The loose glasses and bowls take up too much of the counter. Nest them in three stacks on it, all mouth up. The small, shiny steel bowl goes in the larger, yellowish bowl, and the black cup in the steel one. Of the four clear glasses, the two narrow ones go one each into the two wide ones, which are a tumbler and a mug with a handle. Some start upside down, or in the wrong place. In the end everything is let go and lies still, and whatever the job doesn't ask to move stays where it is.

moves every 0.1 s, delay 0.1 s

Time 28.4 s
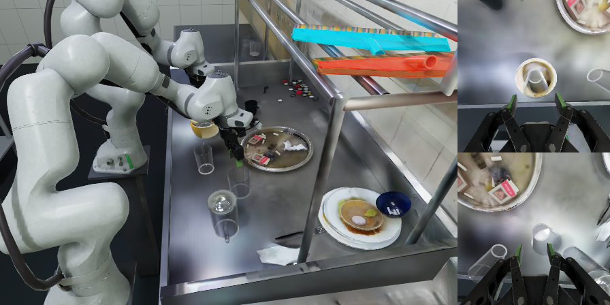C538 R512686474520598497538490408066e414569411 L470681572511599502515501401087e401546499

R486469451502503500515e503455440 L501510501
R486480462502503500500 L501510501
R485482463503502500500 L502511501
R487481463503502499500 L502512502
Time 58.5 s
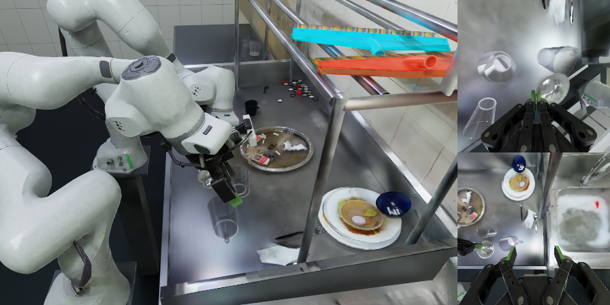C538 R510628375548587508517500401087e364588400 L492679453496594467472467410007e398549484

L482494529
L481494529500498500493
L480494530500498500493
L478494535500497500493
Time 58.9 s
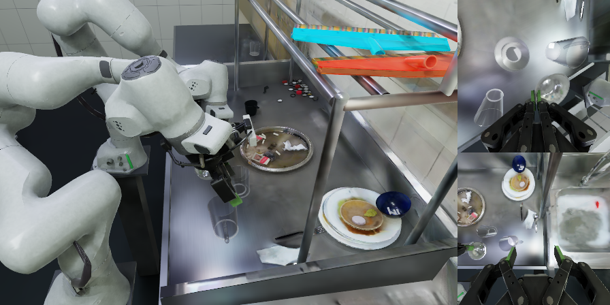C538 R510628375548587508517500401087e364588400 L487679464498595468475469408007e392550481

L481494527
L480494527499498499493
L480494528499498499493
L478495533499497500493
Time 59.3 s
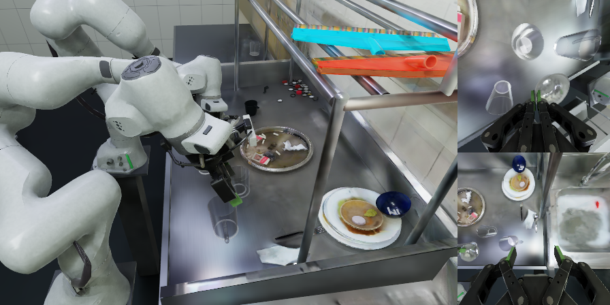C538 R510628375548587508517500401087e364588400 L483679476499595469479470407007e386551479

L481495525
L480495527499498500493
L480495530500498500493
L479495537500498500493
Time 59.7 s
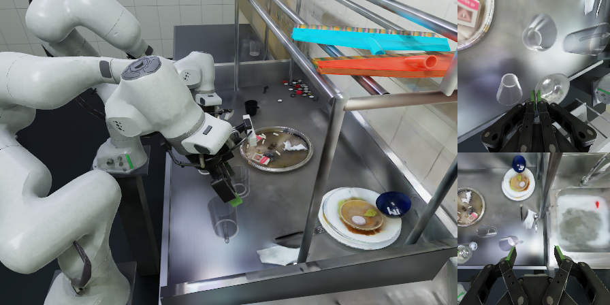C538 R510628375548587508517500401087e364588400 L478679486502595469483470406007e382552477

L481496531
L482496535500499502493
L483496538501499502493
L484497544501498503493e505501496
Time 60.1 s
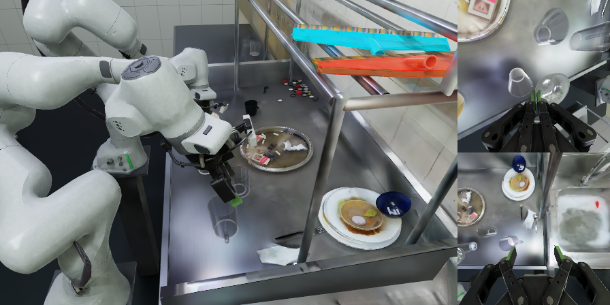C538 R510628375548587508517500401087e364588400 L474679496505595469486470406007e379553476

L486497535e506500496
L488497537500499503493
L490497539500499502493
L491497544500498502493
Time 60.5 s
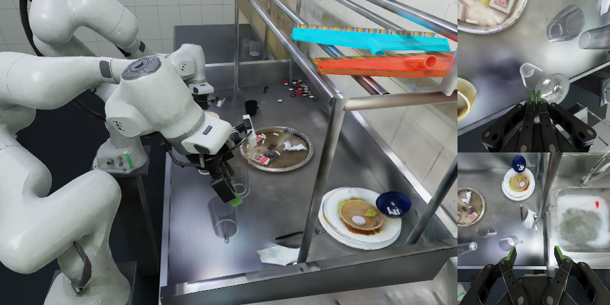C538 R510628375548587508517500401087e364588400 L472679508507595471489471405007e381553475

L492498535
L494499536499499503493
L496501538498499503493
L499502544498498503493
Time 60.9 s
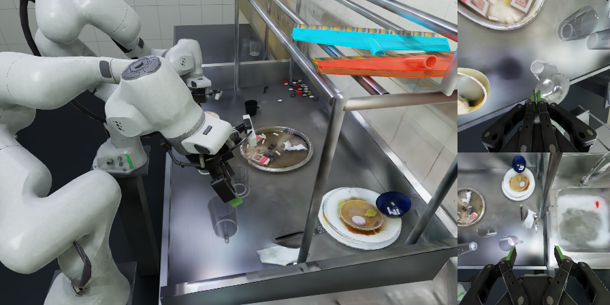C538 R510628375548587508517500401087e364588400 L469679519509596473493473404007e384552475

L501502536498499503493
L503503539498499503493
L504504541498499503493
L504504547498498502493
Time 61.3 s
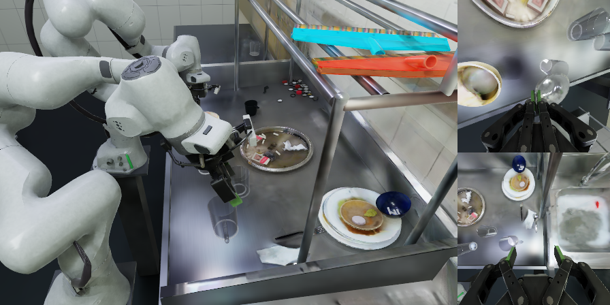C538 R510628375548587508517500401087e364588400 L468678531510596474496474403007e389551478

L504504539497499502493
L503504541497499502493
L503505543497499503493
L503505549498498503493
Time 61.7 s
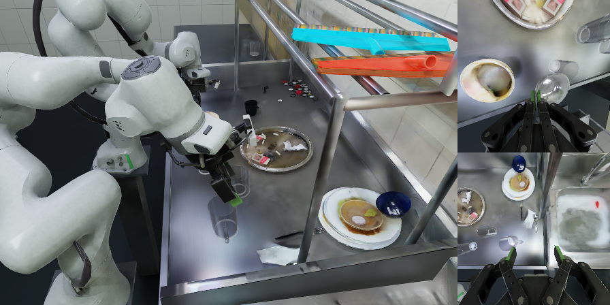C538 R510628375548587508517500401087e364588400 L468678542512596474500474403007e395548485

L502506541498499503493
L502507543498499502493
L502508545498499502493
L501507551498498502493
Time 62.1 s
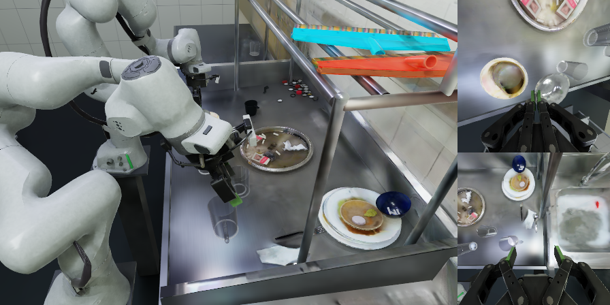C538 R510628375548587508517500401087e364588400 L468678554513596475503474403007e399547493

L501507542498499503493
L501511542498498503493
L501515540498498503493
L501516539498498502493
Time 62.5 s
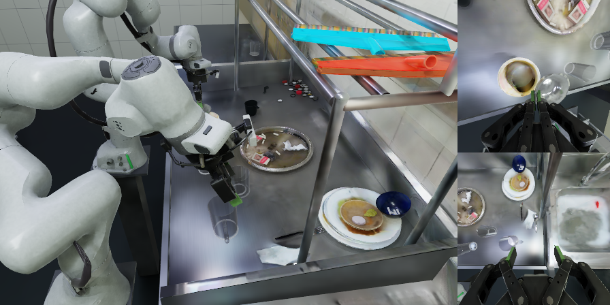C538 R510628375548587508517500401087e364588400 L469678565515596476507474404007e403546502

L500516536498498503493
L500515531498499503493
L500517525499500503493
L500519519499500503493
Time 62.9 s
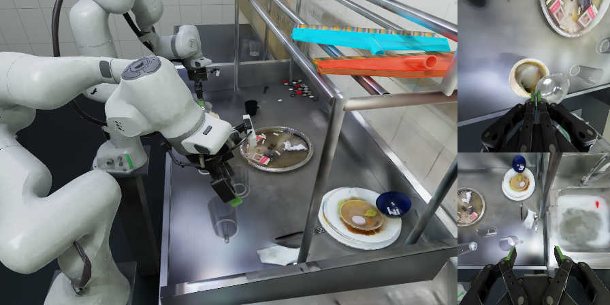C538 R510628375548587508517500401087e364588400 L469680573516596476510474404007e405547509

L499519514499500503493
L498519512499501503493
L498518511499501503493
L498518512499500503493
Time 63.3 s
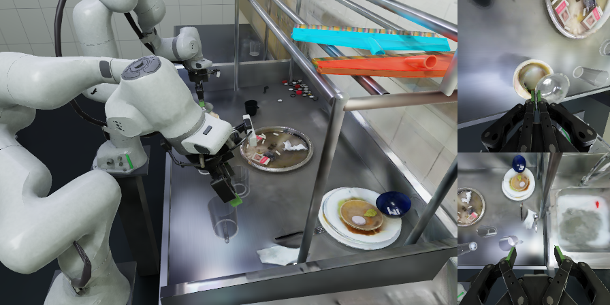C538 R510628375548587508517500401087e364588400 L470683576517596476511474404007e406547514

L498518512499500503493
L498516510499501503493
L498514509499501503493
L498511507499501503493
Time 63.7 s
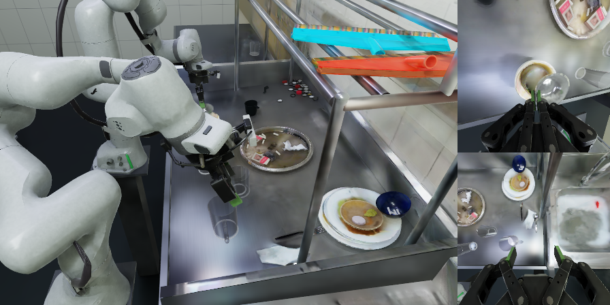C538 R510628375548587508517500401087e364588400 L470685577517596477512474404007e407548516

L497510507499502503493
L497509507499502503493
L497509507499502504493
L498509506498501503493
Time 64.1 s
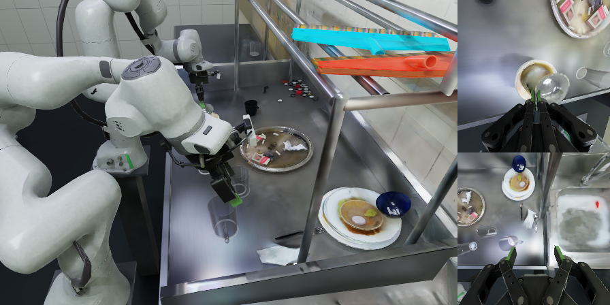C538 R510628375548587508517500401087e364588400 L469686578517596477512475404007e407548517

L500507503
L501504500
L501501498
L501498497
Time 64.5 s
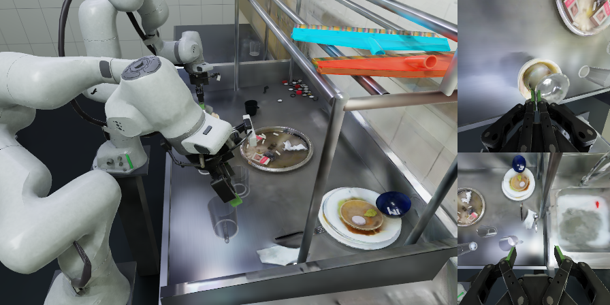C538 R510628375548587508517500401087e364588400 L469689580515596475511473404007e408549521

L500496496
L500496496
L499496497
L498496498
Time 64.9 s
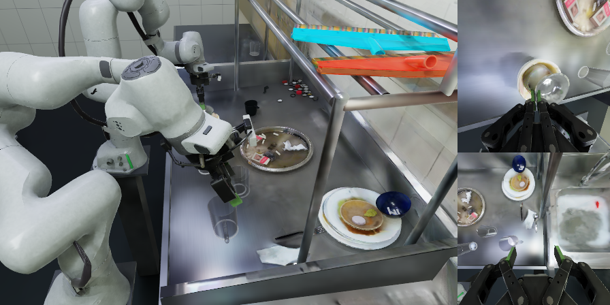C538 R510628375548587508517500401087e364588400 L470689579514596474512473405007e409549522

L498496499
L498497499
L498497499
L498499499
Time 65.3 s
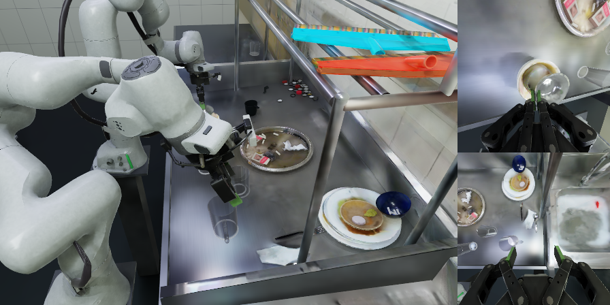C538 R510628375548587508517500401087e364588400 L470688579514596475512473404007e409549521

L498500498
L498501498
L498502498
hold
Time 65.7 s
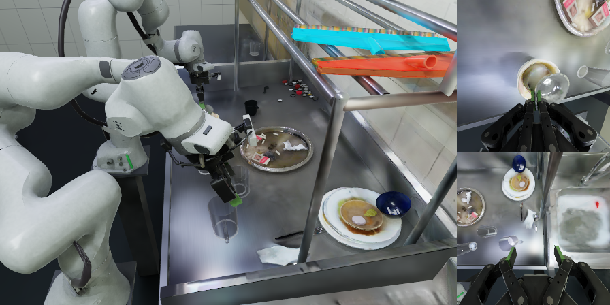C538 R510628375548587508517500401087e364588400 L469688579514596475512473404007e408549521

hold
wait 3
L501501502502500502493
L502502502503500504493
L502509503503500505493
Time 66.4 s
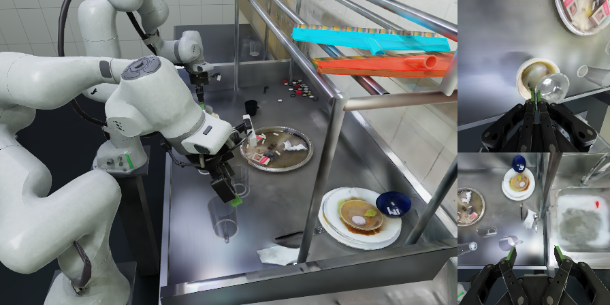C538 R510628375548587508517500401087e364588400 L469688579513596475512473404007e408548520

L504516502502500504493
L505523502
L505529501
L505526501
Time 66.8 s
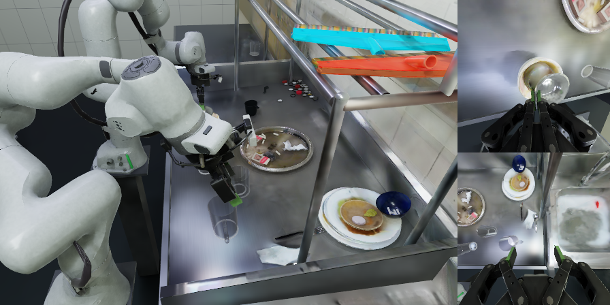C538 R510628375548587508517500401087e364588400 L469690579510597478513477404007e409549521

L505526501
L506524502
L506522502
L506519502
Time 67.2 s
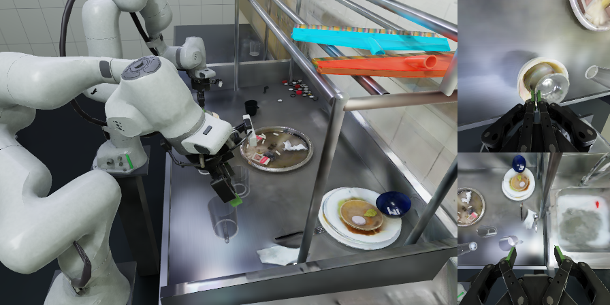C538 R510628375548587508517500401087e364588400 L469695579510597478513477404007e411550525

L506517502
L506517502
L507517502
L507518502
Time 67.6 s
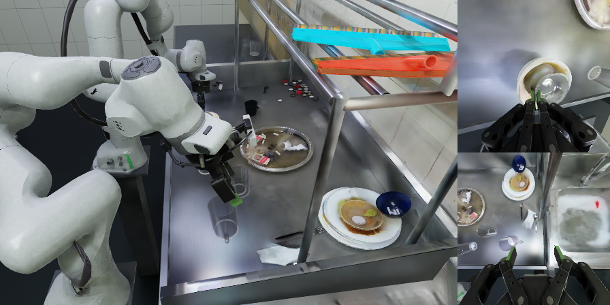C538 R510628375548587508517500401087e364588400 L469698579510597478513477404007e412551528

L507517502
L506515503
L506512503
L506509503
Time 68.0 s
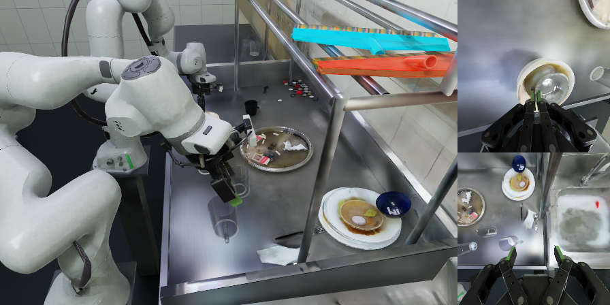C538 R510628375548587508517500401087e364588400 L469701579509597478513477404007e413552530

L506508503
L506507503
L506507503
L505506502
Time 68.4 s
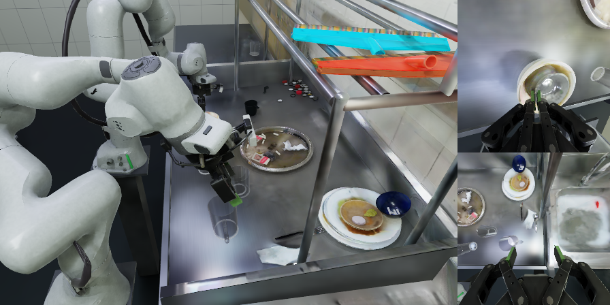C538 R510628375548587508517500401087e364588400 L470702579509597478513477404007e413552531

L503504501
L501501501
hold
L498497500
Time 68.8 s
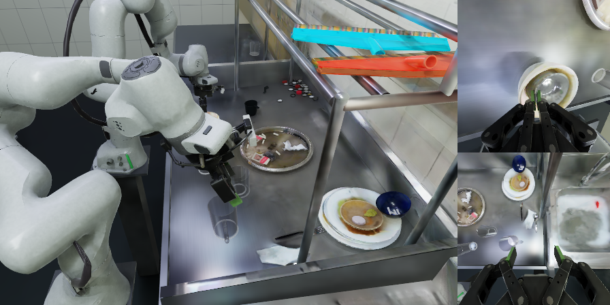C538 R510628375548587508517500401087e364588400 L471704580509597477513476404007e414554534

L498497500
L498498500
L498498500
L497498500
L497498500
L498498499
L498498499
L499498499
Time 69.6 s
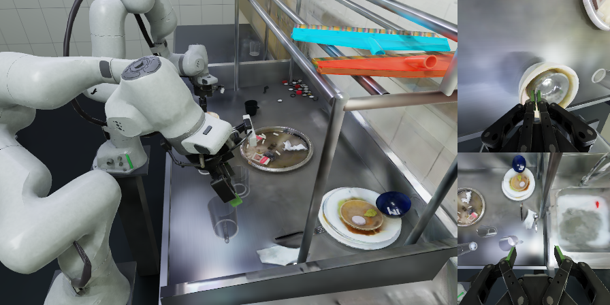C538 R510628375548587508517500401087e364588400 L471703580509597477513476404007e414554534

L498498499
L498498498
L498499498
L498499498
L498500498
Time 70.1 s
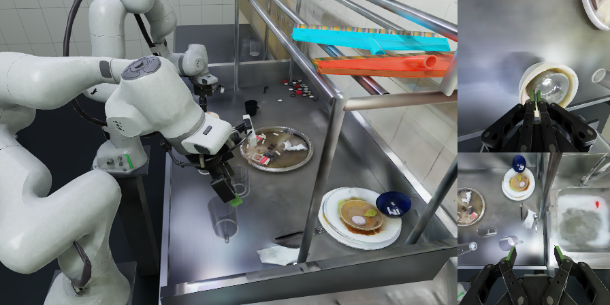C538 R510628375548587508517500401087e364588400 L471703580510597477513476404007e414553533

hold
hold
hold
hold
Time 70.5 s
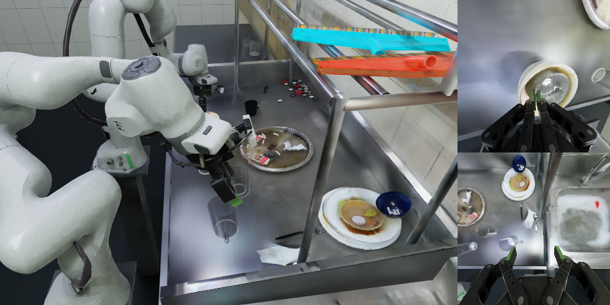C538 R510628375548587508517500401087e364588400 L470703580509597477513476404007e414553533

hold
L501500500500500500514
L501500500500500500508
L501500500500500500508
hold
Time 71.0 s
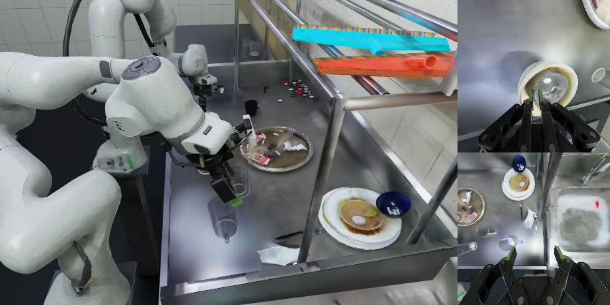C538 R510628375548587508517500401087e364588400 L470703580509597477513476404016e414553533

hold
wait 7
L499486500
L498472500
L506455505501502500540
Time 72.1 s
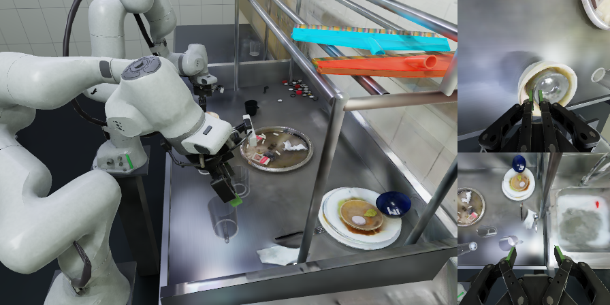C538 R510628375548587508517500401087e364588400 L470702579509597477513476404015e413553532

L515443510503504499540
L528456517505507498540
L537475520506509498540
L543494521506510499540
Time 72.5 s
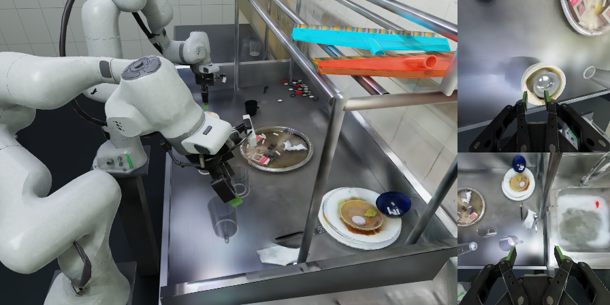C538 R510628375548587508517500401087e364588400 L474688583509598480508480402048e411550524

L535505516503507499533
L539511518502507499520
L543514522503508498507
L549515526504509498500
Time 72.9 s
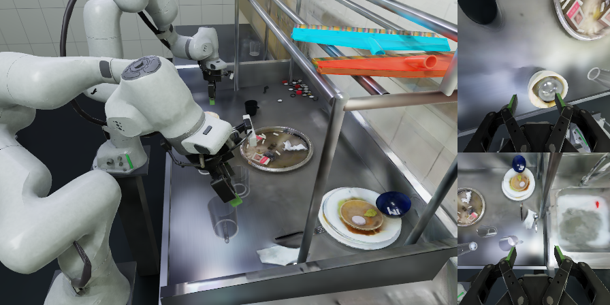C538 R510628375548587508517500401087e364588400 L483685587508599485499485401087e413551526

L543514521503507498500
L545514522503507498500
L546514523504508498500
L550513527505509498500
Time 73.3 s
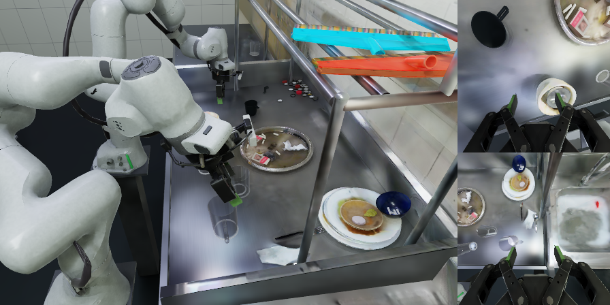C538 R510628375548587508517500401087e364588400 L494686592507599489491489401087e417554533

L541513522503507498500
L543514523503507498500
L543515524504508498500
L547515527505509498500
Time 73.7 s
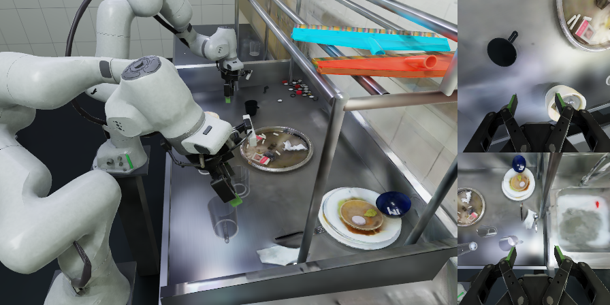C538 R510628375548587508517500401087e364588400 L504687597508599493482494402087e422558539

L540515522504507498500
L540516522504507498500
L538516522504507498500
L537515523504507499500
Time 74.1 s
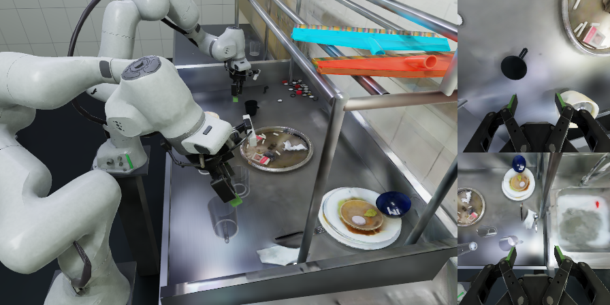C538 R510628375548587508517500401087e364588400 L515688603509600497474499403087e427563543

L535515521503506499500
L529515518503506499500
L524515515502505499500
L519514513501505500500
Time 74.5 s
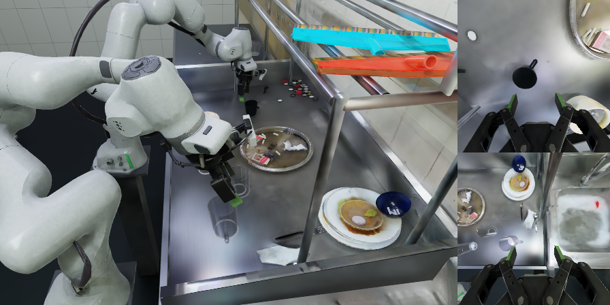C538 R510628375548587508517500401087e364588400 L523688607510599500470504405087e431567546

L517513512501504500500
L515513511501504500500
L514513510501504501500
L513514509501505501500
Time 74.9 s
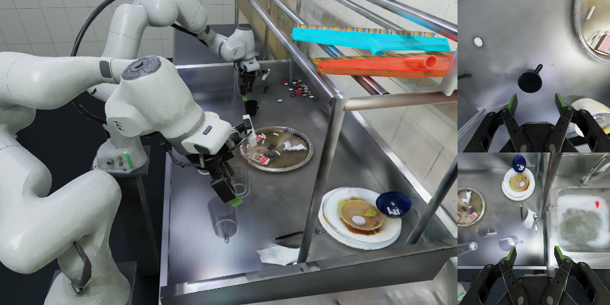C538 R510628375548587508517500401087e364588400 L527688609511599502468505405087e433569548

L512514509501505501500
L510514508500504501500
L507513507500503501500
L505513506
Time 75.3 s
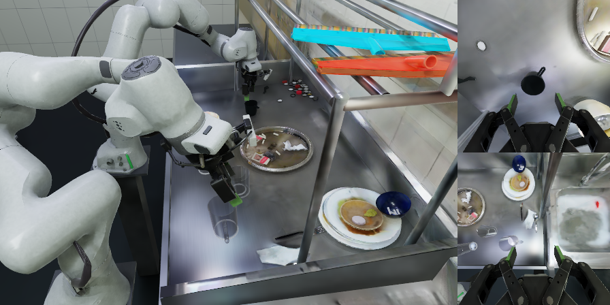C538 R510628375548587508517500401087e364588400 L529689610511599503466507406087e434571549

L504513505
L503512504
L503512504
L503511503
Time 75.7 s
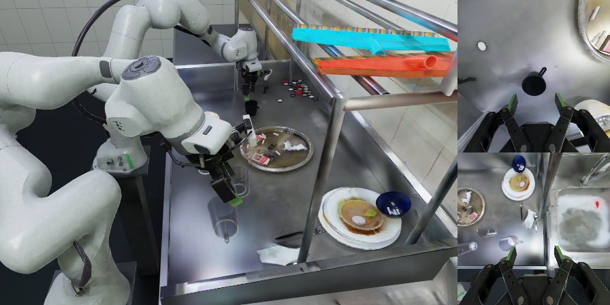C538 R510628375548587508517500401087e364588400 L530689611511599503465507406087e435571549

L503509502
L502505501
hold
L500498500
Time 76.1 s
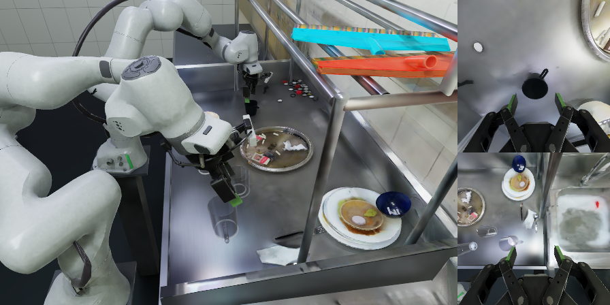C538 R510628375548587508517500401087e364588400 L531693612510599502464506407087e436573550

L499496500
L498497499
L498498499
L497498499
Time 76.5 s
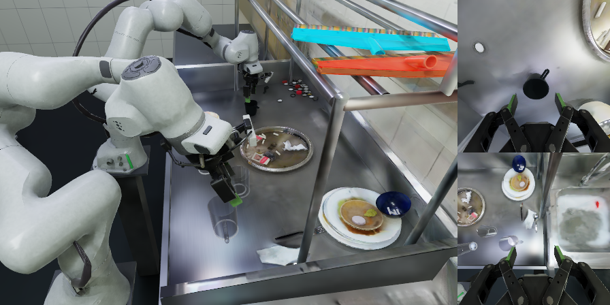C538 R510628375548587508517500401087e364588400 L531692612511599502464506407087e437574550

L497498499
L498498499
L498498499
L498498499
L498498499
L498499498
L498500498
L498501498
L498501499
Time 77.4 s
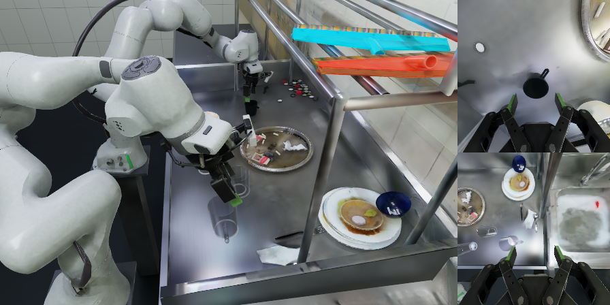C538 R510628375548587508517500401087e364588400 L531692612510599502464506407087e436573550

hold
hold
hold
hold
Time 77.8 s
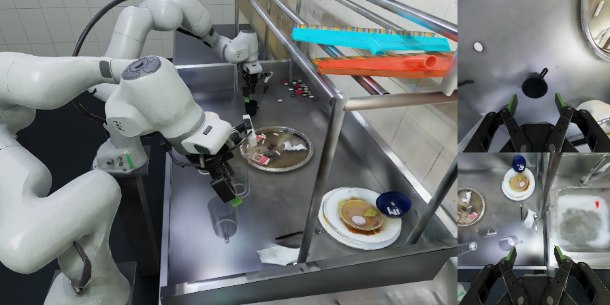C538 R510628375548587508517500401087e364588400 L530692612510599502464506407087e436573550

hold
L502507501
L502514501
L502514501
L504518501
L506520502
L508521503
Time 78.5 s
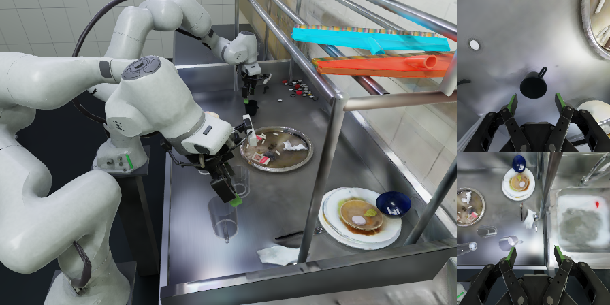C538 R510628375548587508517500401087e364588400 L529694611510599502464506407087e436573550

L508519503
L508517503
L508516504
L509516504
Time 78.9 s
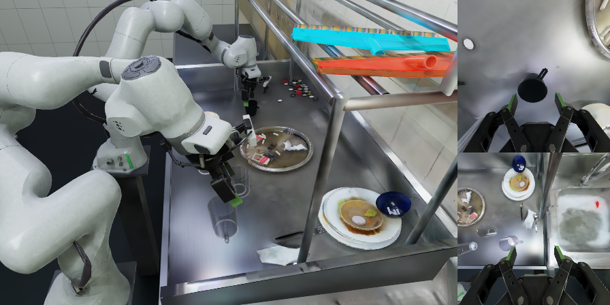C538 R510628375548587508517500401087e364588400 L529698611510599502464505407087e437575551

L509516504
L509515504
L509512504
L509510504
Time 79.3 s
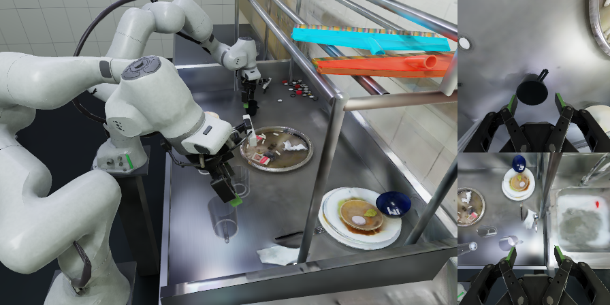C538 R510628375548587508517500401087e364588400 L529700611510599501464505407087e438576552

L509508504
L509507504
L509507504
L509507504
L509507504
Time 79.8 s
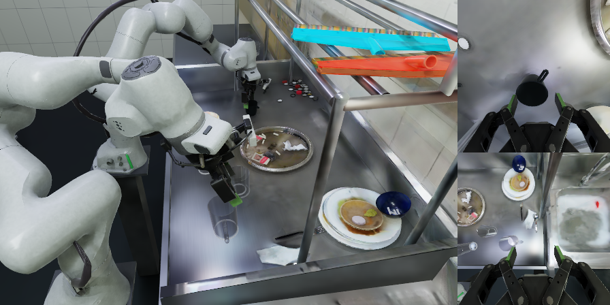C538 R510628375548587508517500401087e364588400 L529701611510599502463506407087e438577552

L507506503
L505505502
L503501502
L501498502
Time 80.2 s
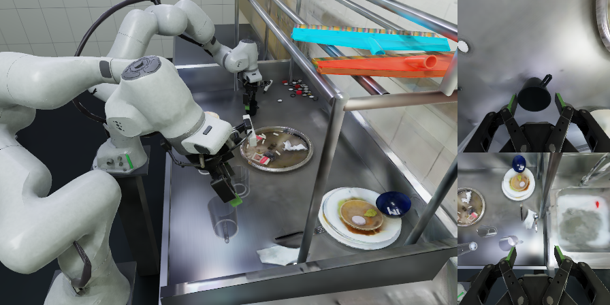C538 R510628375548587508517500401087e364588400 L531703612511599502463506407087e440578553

L499496501
L498496500
L497497499
L497498498
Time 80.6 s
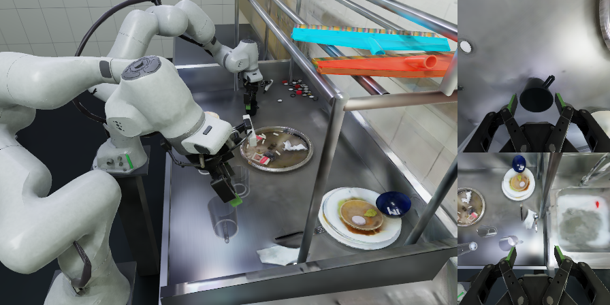C538 R510628375548587508517500401087e364588400 L532703613511599503464506407087e440579553

L497498498
L497498498
L497498498
L497498498
L497498498
L497498498
L496499498
L497500498
L498500498
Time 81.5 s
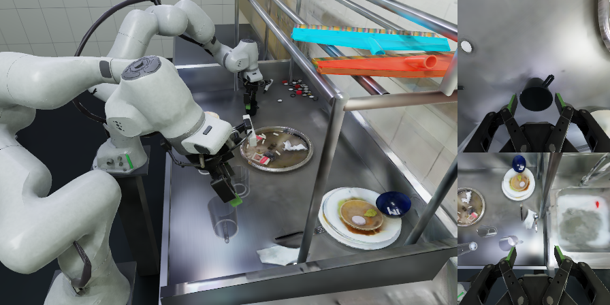C538 R510628375548587508517500401087e364588400 L532702612511599503464506407087e440579553

hold
hold
hold
hold
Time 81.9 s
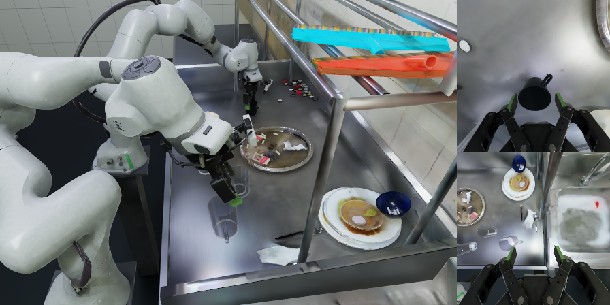C538 R510628375548587508517500401087e364588400 L531702612510599502464506407087e440578553

L500500501500500500460
L500500501500500500460
L500500501500500500460
L500501501500500500460
